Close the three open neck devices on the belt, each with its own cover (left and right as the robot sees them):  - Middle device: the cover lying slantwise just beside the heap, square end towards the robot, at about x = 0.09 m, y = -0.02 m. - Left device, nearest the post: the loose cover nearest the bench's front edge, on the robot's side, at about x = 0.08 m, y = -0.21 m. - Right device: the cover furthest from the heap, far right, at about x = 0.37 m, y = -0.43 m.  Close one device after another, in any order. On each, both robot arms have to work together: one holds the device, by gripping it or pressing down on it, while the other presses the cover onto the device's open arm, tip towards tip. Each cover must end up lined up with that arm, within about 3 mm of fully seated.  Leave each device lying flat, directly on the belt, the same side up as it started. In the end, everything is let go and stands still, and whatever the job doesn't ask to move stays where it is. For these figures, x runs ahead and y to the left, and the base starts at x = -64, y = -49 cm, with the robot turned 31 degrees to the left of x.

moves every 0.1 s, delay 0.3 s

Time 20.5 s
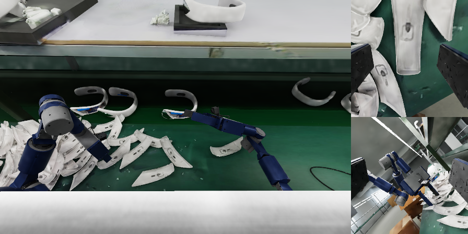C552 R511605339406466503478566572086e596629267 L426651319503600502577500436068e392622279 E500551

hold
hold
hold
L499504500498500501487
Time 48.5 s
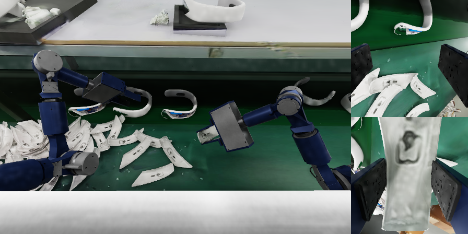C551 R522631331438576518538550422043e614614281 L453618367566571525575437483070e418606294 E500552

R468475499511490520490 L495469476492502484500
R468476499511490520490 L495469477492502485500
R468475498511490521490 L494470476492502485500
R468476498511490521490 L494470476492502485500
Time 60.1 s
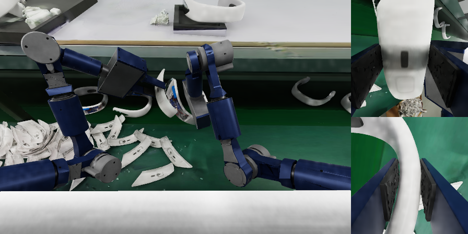C551 R520624344515597517523513403020e539592285 L486591355574561528565424493048e441599292 E500552

L507506502
hold
hold
hold
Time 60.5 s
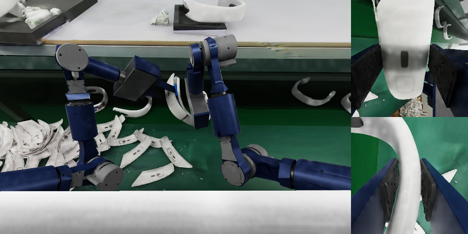C551 R519622341513598513514511402020e537589284 L493597357574561527565424493048e443602289 E500552

L502499501500500499490
L504498500500501497490
L505499500501501497490
L505501501501501497490
L504504501
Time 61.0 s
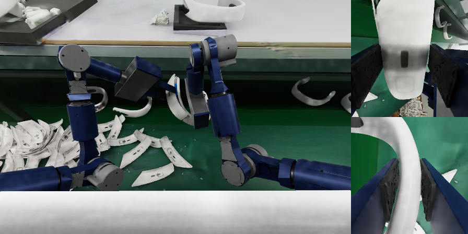C551 R519622341513598513514511402020e537589284 L494597357575560527564424493048e443602288 E500552

L502505501
L500503501
hold
hold
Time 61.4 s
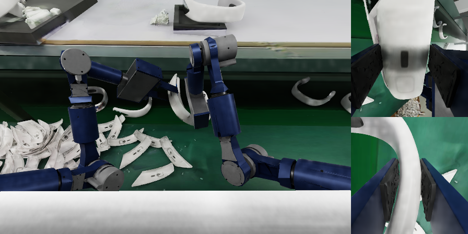C551 R519622341513598513514511402020e537589284 L496598358577557527561421491048e443604287 E500552

hold
L499502500
L498506501
L500505501
L502503501
L501501501
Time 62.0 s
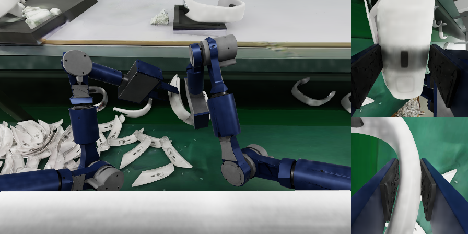C551 R519622341513598513514511402020e537589284 L496599358578557527561421491048e443604286 E500552

hold
hold
hold
L499500500
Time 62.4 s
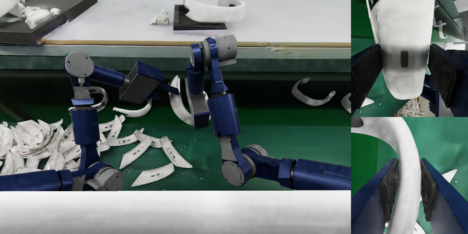C551 R519622341513598513514511402020e537589284 L497600358578557527560421491048e443605286 E500552

L498502500
L500502501
L501501501
hold
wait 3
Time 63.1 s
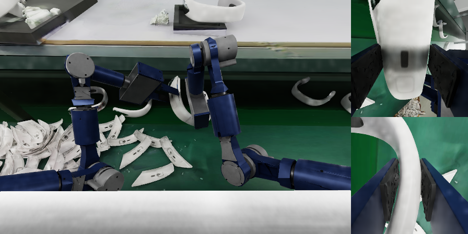C551 R519622341513598512514511402020e537589284 L497601358578557526561421490048e443605286 E500552

L499501500
L498503500
L497503501
L497503501
L499502500
L499502500
hold
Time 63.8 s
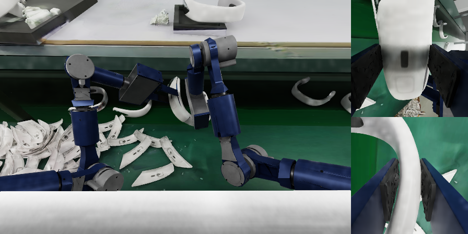C551 R519622341513598512514510402020e537590284 L496602358578556527560421491048e442606285 E500552

hold
hold
hold
L502499500499499503490
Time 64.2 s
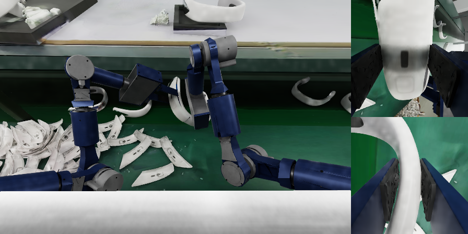C551 R519622341513598512514510402020e537590284 L496602359579556527560420491047e442606285 E500552

L504498500499499505490
L502498500500499503514
L501498500500500501514
L501499500500500500508
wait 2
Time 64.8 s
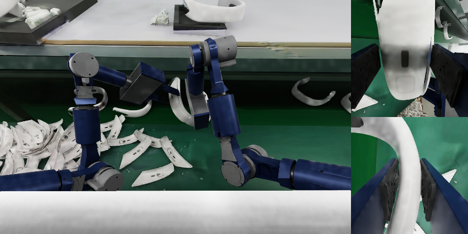C551 R519623341513598512514510401020e537590284 L496603359575560527564424493058e443605286 E500552

hold
L499498499
L498497499
L495495498500500500493
L492492496500500500493
L495494497500500500465
L499497500500500500466
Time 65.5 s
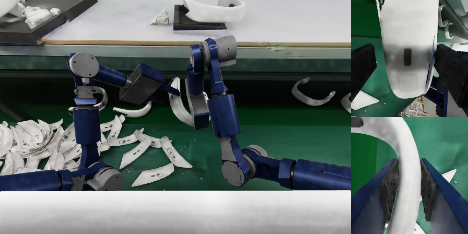C551 R519623341513598512514510401020e537590284 L496603358575561527564424493060e443605286 E500552

L501500501499500500488
L502501501
L503502501
L505504502
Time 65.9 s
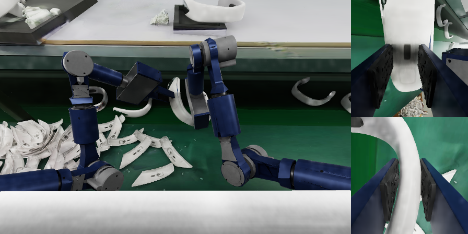C551 R519623341513598512514510402020e537590284 L494601357575561527564424493025e442604287 E500552

L505504502
L504503502
L502500505
L499498509
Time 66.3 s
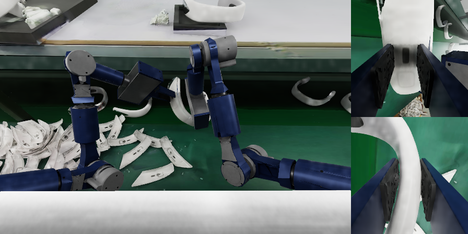C551 R519623341513598512513510401020e537590284 L495602358575561527564424493023e442604287 E500552

L498498510
L499497511
L499498507
L499499502
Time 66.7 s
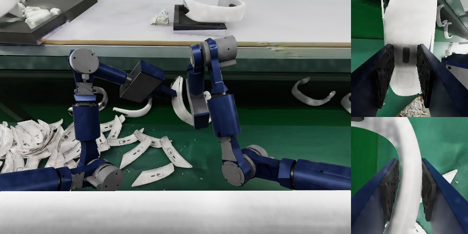C551 R520623341513598512512511401020e537590284 L496602360575560526564424492023e442603288 E500552

L501500495
L501501491
L501503489
L501503489
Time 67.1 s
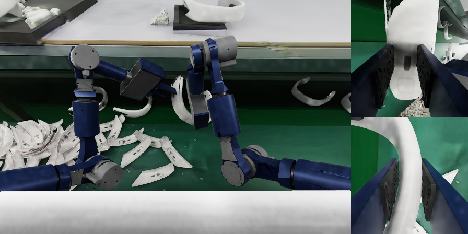C551 R520623342513598513512511401019e537590284 L496601362575561526564424492023e441602289 E500552

L502502490
L502501493
L501501496
hold
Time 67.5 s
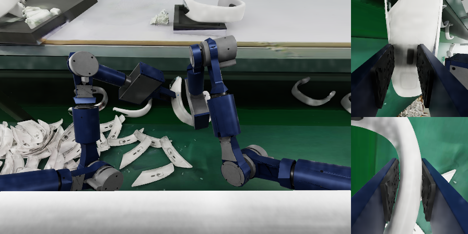C551 R519623341513598512514510402019e537590284 L495603359574561527565424493023e442604286 E500552

hold
hold
L501500504
L502500509
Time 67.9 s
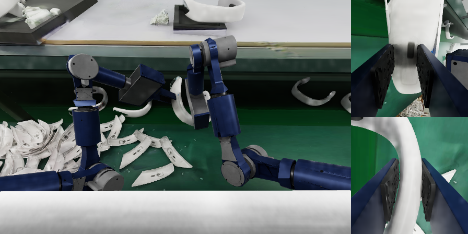C551 R519623341513598512514510402019e537590284 L496603357574561527565424493023e443605285 E500552

L500499511
L499497510
L499496510
R499499499499497500490 L498497512
R499499498499497499490 L498498508
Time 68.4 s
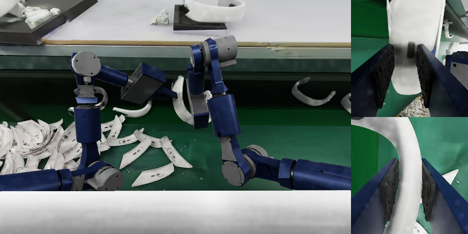C551 R520623342513598513510511401019e537590284 L497603359575561525564424492023e443604287 E500552

R499500498499497499490 L499499503
L500500496
L501501491
L501502490
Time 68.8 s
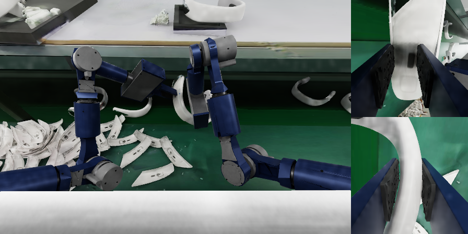C551 R520623342514598513510511401019e537589284 L497603362575561525564424493023e442603289 E500552

L501502489
L502501491
L502502492
L501501495
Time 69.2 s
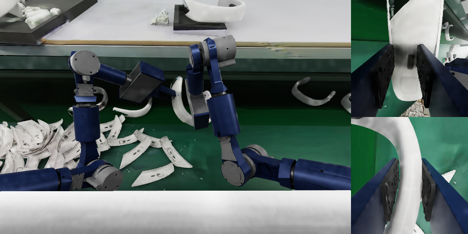C551 R520623341514598511514510401019e537589284 L495603360574561528565424493023e442604287 E500552

hold
hold
hold
R500499501 L491492497500500500540
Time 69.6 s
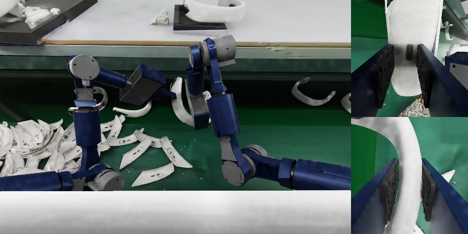C551 R519623341514598511514509401019e537589284 L496603358574561528565424493023e443605285 E500552

L482485493500500500540
R504504507502495498490 L470477489500501500520
R507509513504490496490 L461467487
R510514521506484493490 L468484491503504503500
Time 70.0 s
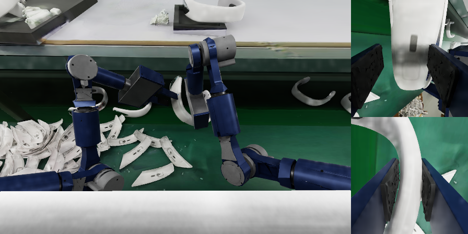C551 R519622341513598512514510402019e537590284 L494603356575561526565424494054e442605286 E500552

R513518528507479491490 L478502495504509506500
R514520530508479491490 L492526499506514510500
R515520530509479491490 L500547503507518513500
R514520530508478490490 L504551504507520513500
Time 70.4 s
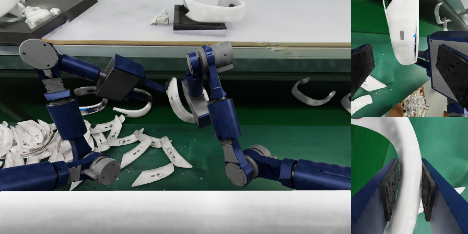C551 R522626349517596523535516408019e542594285 L481594351574562524566426488066e438602291 E500552

R514520530508478490490 L503553505507519514500
R514520530508478491490 L504553505507519514500
R514520529508478491490 L503552505507520514500
R514519530508479491490 L503545493507520514500
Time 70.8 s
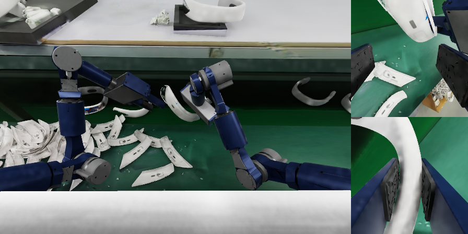C551 R527635362519589541567519428019e553603285 L481613352566574512571442461066e429605293 E500552

R513519531508479491490 L503537481508519514500
R507517536506480492490 L504526461509520513500
R501515541503481493490 L504516445509520513500
R493511546500482495490 L505513437508520513500
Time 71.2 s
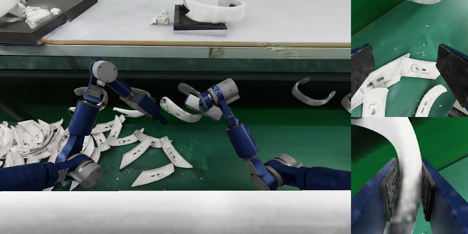C551 R533644375513581557589515458019e566611285 L483634350551586502565463434066e424607293 E500552

R488508549499483496490 L505512436508520513500
R488509545499485497490 L504513442508519512500
R490510541500487497490 L503515447508517511500
R494515528503492496490 L501519466505510507500
